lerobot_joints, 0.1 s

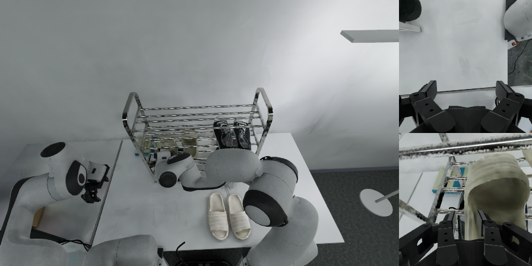R joints 18 15 34 -118 -85 155 70, 450 229 270, 67 30 -68, 21 -95 -22, 32. L joints 10 -53 18 -151 13 99 67, 244 452 368, 1 -3 -100, -100 6 -1, 85. Camera -81 -4 1135, 65 1 -76, -1 -100 -2
{"right_j1.pos": 18.2, "right_j2.pos": 15.0, "right_j3.pos": 33.6, "right_j4.pos": -118.4, "right_j5.pos": -85.2, "right_j6.pos": 154.7, "right_j7.pos": 69.7, "right_grip.pos": 38, "left_j1.pos": 9.7, "left_j2.pos": -53.0, "left_j3.pos": 17.9, "left_j4.pos": -151.0, "left_j5.pos": 12.7, "left_j6.pos": 98.9, "left_j7.pos": 67.0, "left_grip.pos": 100}

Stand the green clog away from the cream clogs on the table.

{"right_j1.pos": 15.9, "right_j2.pos": 18.8, "right_j3.pos": 34.3, "right_j4.pos": -114.3, "right_j5.pos": -74.5, "right_j6.pos": 156.9, "right_j7.pos": 55.9, "right_grip.pos": 38, "left_j1.pos": 9.7, "left_j2.pos": -53.0, "left_j3.pos": 17.9, "left_j4.pos": -151.0, "left_j5.pos": 12.7, "left_j6.pos": 98.9, "left_j7.pos": 67.0, "left_grip.pos": 100}
